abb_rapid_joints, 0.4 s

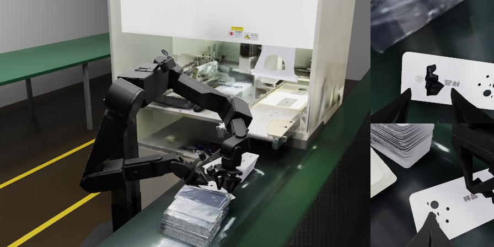R joints 23 2 21 -122 5 7 47, 384 -40 14, 71 36 -61, 46 -89 0, 0. L joints 64 -4 -88 74 54 -53 -67, 476 -87 23, -9 -15 -98, -83 56 -1, 56. Torso joints 100. Base. Camera 804 -1573 852, -29 89 -34, 95 31 0
T_ROB_R: MoveAbsJ [22.7,2.2,21.5,-121.9,4.9,7.4,47.2], vmax, fine, tool0;
T_ROB_R: g_MoveTo 0.0;
T_ROB_L: MoveAbsJ [63.7,-4.4,-88.0,73.5,54.1,-53.2,-66.7], vmax, fine, tool0;
T_ROB_L: g_MoveTo 55.7;
Set_torso [100.0];
Set_base [0.0,0.0,0.0];

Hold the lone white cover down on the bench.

T_ROB_R: MoveAbsJ [23.1,2.4,21.3,-120.9,4.7,7.2,47.9], vmax, fine, tool0;
T_ROB_L: MoveAbsJ [63.1,-4.2,-88.0,72.7,52.8,-53.2,-65.8], vmax, fine, tool0;
T_ROB_L: g_MoveTo 55.4;
Set_base [-0.1,0.1,0.0];
